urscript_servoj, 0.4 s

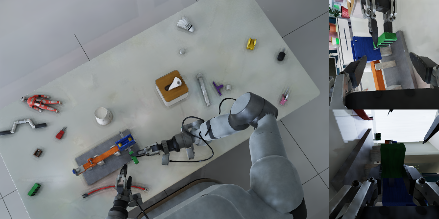R joints -20 63 -96 57 -41 6 66, 317 51 78, 23 97 0, 2 0 100, 32. L joints 23 -31 93 -113 13 33 -37, 267 99 109, 68 -47 -56, -57 13 -81, 71. Camera 143 0 1365, 21 -12 -97, -48 -88 0
servoj([-0.3551, 1.0932, -1.6739, 0.9883, -0.7140, 0.0988, 1.1594]) # right
rq_move(174) # right
servoj([0.3957, -0.5430, 1.6304, -1.9743, 0.2273, 0.5802, -0.6419]) # left
rq_move(75) # left

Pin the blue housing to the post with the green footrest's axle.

servoj([-0.3518, 1.1041, -1.6709, 0.9630, -0.7171, 0.1004, 1.1686]) # right
rq_move(255) # right
rq_move(77) # left
